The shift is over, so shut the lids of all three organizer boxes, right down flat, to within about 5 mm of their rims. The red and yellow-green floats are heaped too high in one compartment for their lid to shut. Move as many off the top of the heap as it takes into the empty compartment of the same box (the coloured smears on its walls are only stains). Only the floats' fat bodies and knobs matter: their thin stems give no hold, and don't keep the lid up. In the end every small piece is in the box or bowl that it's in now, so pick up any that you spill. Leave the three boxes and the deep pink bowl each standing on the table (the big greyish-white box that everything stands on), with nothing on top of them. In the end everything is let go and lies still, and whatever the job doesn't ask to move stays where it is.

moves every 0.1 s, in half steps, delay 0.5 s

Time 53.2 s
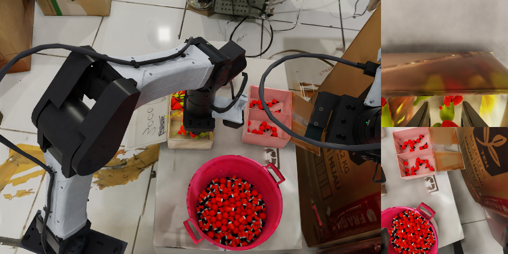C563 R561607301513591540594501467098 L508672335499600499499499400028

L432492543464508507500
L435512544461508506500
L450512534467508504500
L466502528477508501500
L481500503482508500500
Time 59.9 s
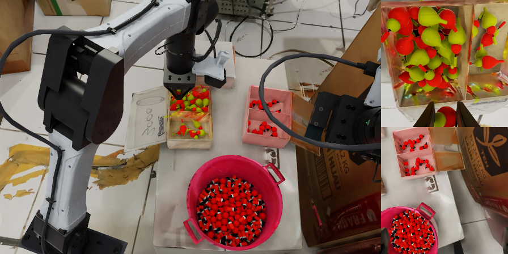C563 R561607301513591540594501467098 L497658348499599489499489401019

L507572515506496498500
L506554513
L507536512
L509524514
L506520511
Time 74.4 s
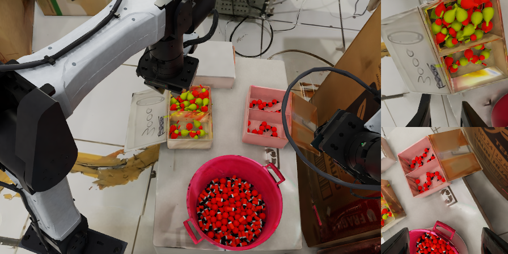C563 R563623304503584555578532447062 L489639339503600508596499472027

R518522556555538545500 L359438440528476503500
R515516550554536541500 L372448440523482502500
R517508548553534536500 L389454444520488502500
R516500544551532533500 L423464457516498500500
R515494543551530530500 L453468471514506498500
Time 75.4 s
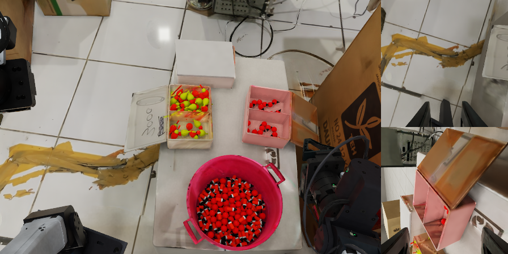C563 R566656313503553585510584447062 L432612318493590543598499518027

R511496519534522519500 L508492501508504501500
R510494518527518514500 L506492501506502501500
R510490515523514509500 L504494502
R509476514521510503500 L501498504
R508472509518506500500 L499500506
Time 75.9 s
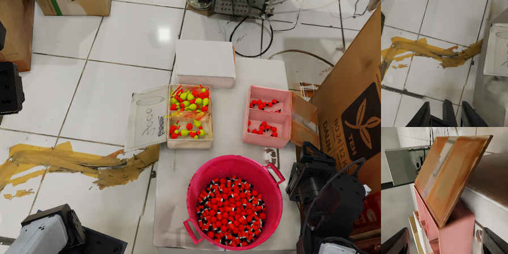C563 R567665316509542590488590459062 L430611317496589545599498513027

R505472506514504498500 L498500504
R503480503512504498500 L498500504
R503488500507504499500 L498500504
R503492500506502498500
R503494500
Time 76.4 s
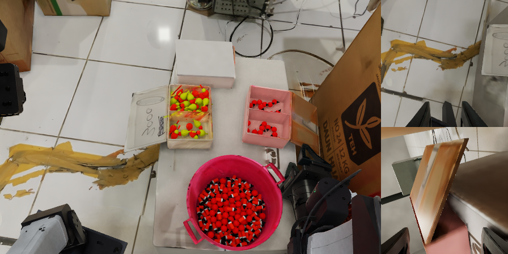C563 R568670318513537592477591466062 L431610317497588547599498512027

hold
hold
hold
hold
hold
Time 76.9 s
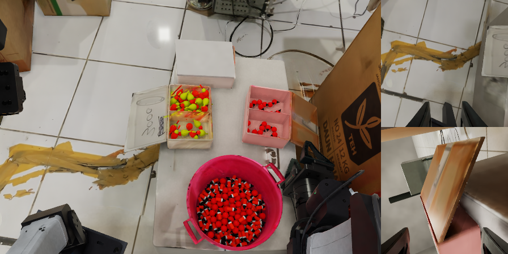C563 R569667319514533593477593471062 L431610317497588547599498512027

hold
R499492511500502500500
R499482524503504500500
R502494540501502502500
R507504552500502500500
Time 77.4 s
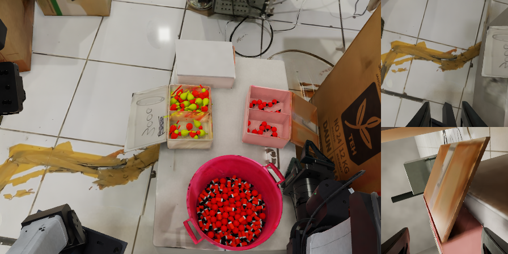C563 R569667319515532594477593472062 L431610317497588547599498512027

R514530548489504493500
R516550538479504487500
R519522523476502465500
R523494512477502447500
R518476506471496431500
R515466506468492420500
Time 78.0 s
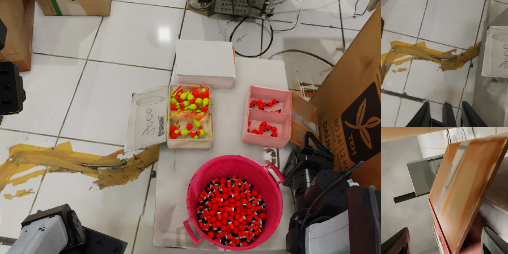C563 R569666325516530594478594474062 L431610317497588547599498512027

R509468505464486416500
R507476502458482415500
R500474503457476414500
R495468504458470415500
R484462503459460417500
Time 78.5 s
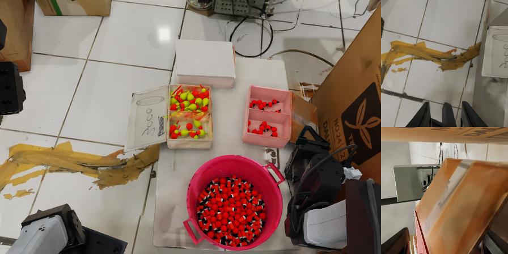C563 R572667329525536590501593462062 L431610317497588547599497512027

R474460503460452421500
R467460501465444423500
R459460500466438424500
R449462495468432427500
R444458495471428431500
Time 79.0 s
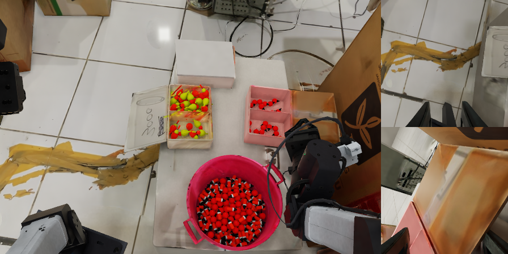C563 R572662330531541586549570449062 L431610317497588547599497512027

R432452497477424431500
R422448500481420433500
R429456502486420433500
R444464502488422435500
R461494506486424436500
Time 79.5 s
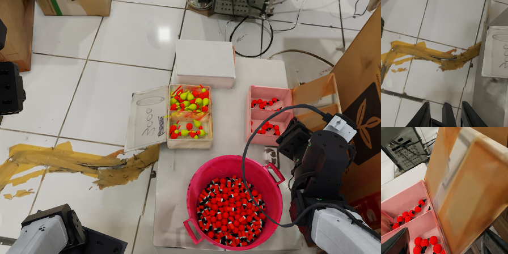C563 R567655329523546586588529461062 L431610317497588547599497512027

R469514510485422437500
R475528520486422439500
R476540525484420440500
R459532526488416445500
R444524523493414448500
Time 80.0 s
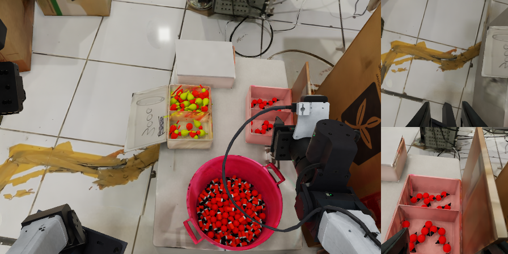C563 R557648329503549587599487504062 L431610317497588547599497512027

R432516518496416454500
R429518512497422459500
R433514498496436470500
R443510485496450480500
R459502454492466491500
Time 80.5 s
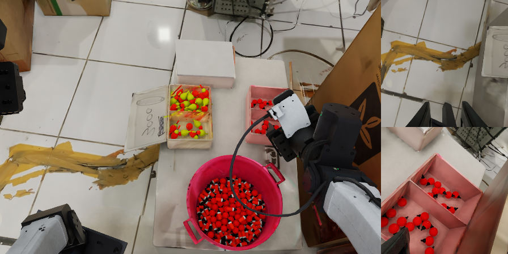C563 R555655334487560579577456547062 L431610317497588547599497512027

R468496433492478499500
R480466436497488503500
R491438448502492506500
R493444470502494506500
R491468479498494507500
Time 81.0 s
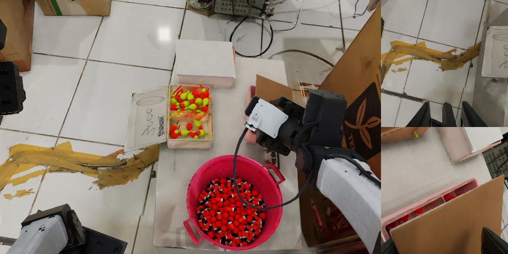C563 R546659337474566570542442570062 L431610317497588547599497512027

R490488485495496507500
R491490489495496507500
R491486492496496508500
R491486492498496507500
R492484494499496506500
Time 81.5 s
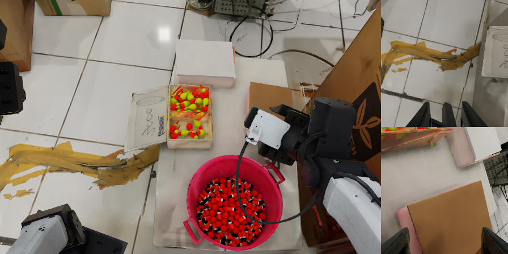C563 R545653329472566570536440571062 L431610317497588547599497512027

R495484497
R497486500
R498494501
hold
hold
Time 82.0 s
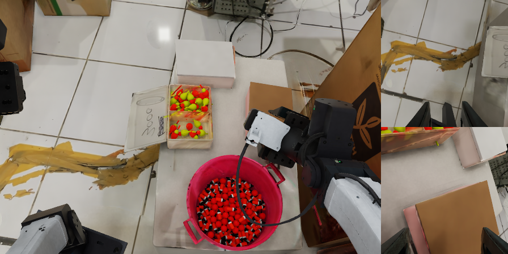C563 R544653328470567568536442573062 L431610317497588547599497512027

hold
R494494492494510487493
R487486485487518475493
R452460486491518461500
R424440490496514451500
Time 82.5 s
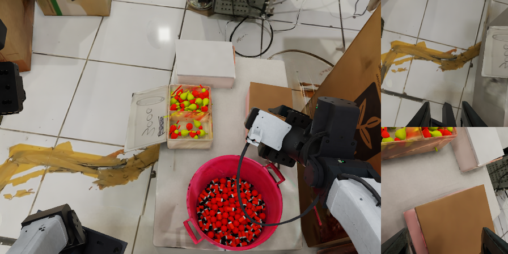C563 R544651327468566568536442573062 L431610317497588547599497512027

R410456494501514445500
R414480496504518442500
R409514497511520441500
R401534499518520441500
R398546499526516444500
R400544505534514451500
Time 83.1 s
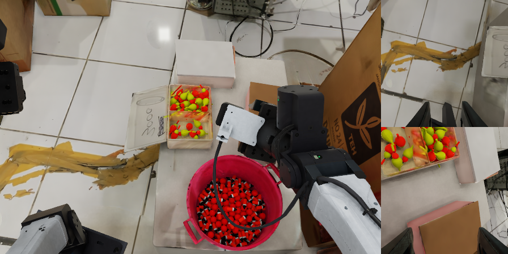C563 R529642326479570568525437574056 L431610317497588547599497512027

R417550509541514458500
R425558510543512464500
R433562507543510470500
R434564505541508474500
R449558504533506478500
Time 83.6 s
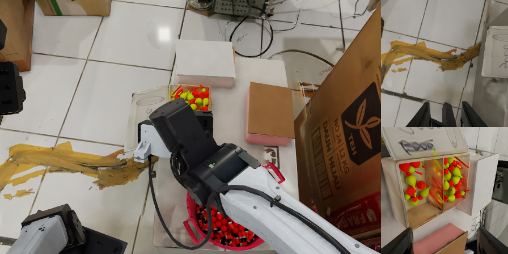C563 R501646322498570572498428570056 L431610317497588547599497512027

R460552502527506480500
R481524508524506488500
R494502508519508492500
R504492507516508494500
R505494506512506495500
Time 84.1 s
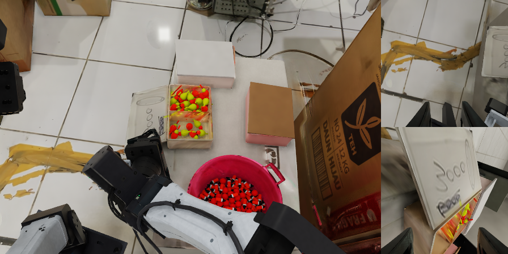C563 R483663320510556582478421557056 L431610317497588547599497512027

R505498503511506494500
R507500502509504492500
R506504501506504492500
R504506499503502495500
R504506499
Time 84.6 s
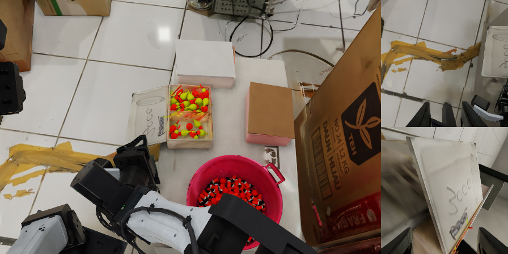C563 R479668320513550586475418551056 L431610317497588547599497512027

hold
hold
R503504497
R503504497
R503504497
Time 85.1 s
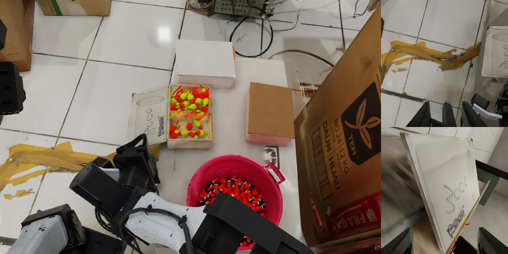C563 R479667321515546588474416548056 L431610317497588547599497512027

R501512517
R501520536
R504526549
R506522557
R498508557503500516500
R485498551503502526500
R462468532508504548500
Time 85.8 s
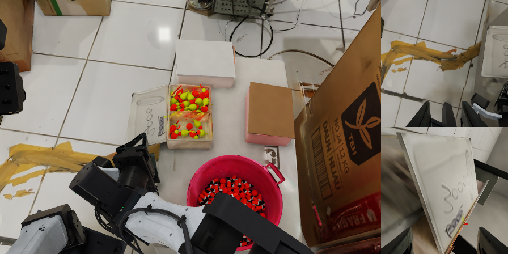C563 R479668321515545588474416548056 L431610317497588547599497512027

R443440516512506568500
R454430504512512584500
R467420498510520593500
R484406500511528600500
R506408501507534603500
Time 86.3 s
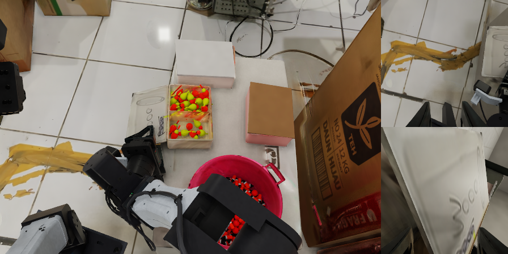C563 R482672329517545588476416548056 L431610317497588547599497512027

R524424498503540601500
R535440495501542598500
R545452494500548597500
R550460492498550595500
R554466489497552593500
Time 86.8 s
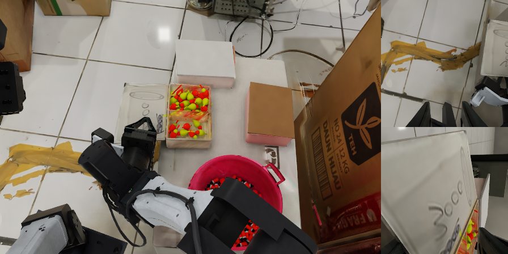C563 R478664330509545589520412542056 L431610317497588547599497512027

R555468488497554593500
R558470486499556592500
R560470484497558591500
R554470487499560589500
R548470489500560588500
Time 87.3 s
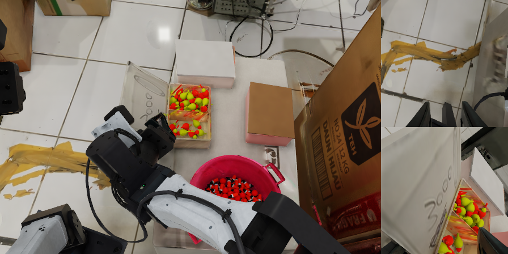C563 R484655329508547588572436527056 L431610317497588547599497512027

R535494495502562581500
R524514498500564575500
R515524508500568572500
R513538515499570568500
R520542517498572564500
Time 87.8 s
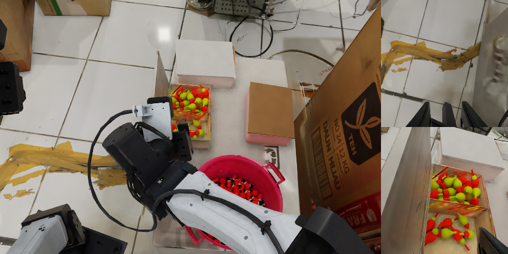C563 R494651327514552584598479496056 L431610317497588547599497512027

R526538515498574564500
R533526512500572557500
R539518509501568554500
R539508491500554541500
R536500475498542533500
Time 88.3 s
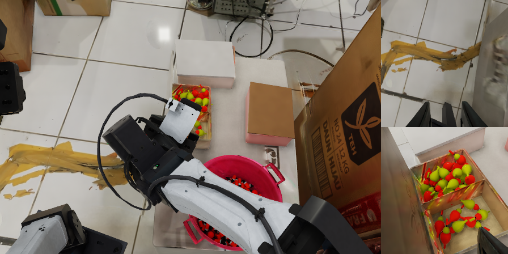C563 R497655329522559578589520459056 L431610317497588547599497512027

R526494450496526517500
R519484435495516507500
R504462439497506505500
R492440450499502506500
R497444471502502506500
